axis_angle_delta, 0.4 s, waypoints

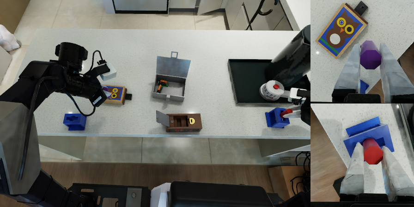R 344 -413 84, 14 31 -94, 92 -39 1, 19. L 356 255 173, 32 -32 -89, -79 -60 -7, 20. Camera 72 74 691, 43 2 -90, 4 -100 0

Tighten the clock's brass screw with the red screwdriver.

right position: 0.0 0.0 0.0; gripper: 0.0
left position: -5.9 14.6 -1.1; rotation: 0.08 0.48 0.87 12.4; gripper: 0.0
